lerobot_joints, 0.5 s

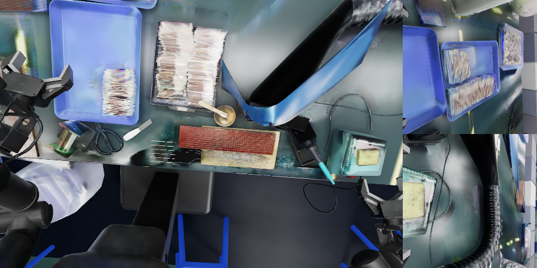R joints 42 -35 -61 -80 -28 10 62, 198 -696 155, 84 11 -53, 13 -99 0, 104. L joints -1 14 4 -141 28 83 8, 457 209 192, 79 -17 -59, -20 -98 2, 107. Camera 447 -154 797, -25 -2 -97, 7 -100 1
{"right_j1.pos": 41.5, "right_j2.pos": -34.9, "right_j3.pos": -60.6, "right_j4.pos": -80.0, "right_j5.pos": -27.9, "right_j6.pos": 9.7, "right_j7.pos": 62.3, "right_grip.pos": 97, "left_j1.pos": -0.9, "left_j2.pos": 14.4, "left_j3.pos": 4.2, "left_j4.pos": -141.4, "left_j5.pos": 28.3, "left_j6.pos": 82.8, "left_j7.pos": 7.8, "left_grip.pos": 100}

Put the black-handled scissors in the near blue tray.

{"right_j1.pos": 54.8, "right_j2.pos": -39.5, "right_j3.pos": -65.7, "right_j4.pos": -92.9, "right_j5.pos": -28.1, "right_j6.pos": 9.1, "right_j7.pos": 63.5, "right_grip.pos": 98, "left_j1.pos": -0.9, "left_j2.pos": 14.4, "left_j3.pos": 4.2, "left_j4.pos": -141.4, "left_j5.pos": 28.3, "left_j6.pos": 82.8, "left_j7.pos": 7.8, "left_grip.pos": 100}
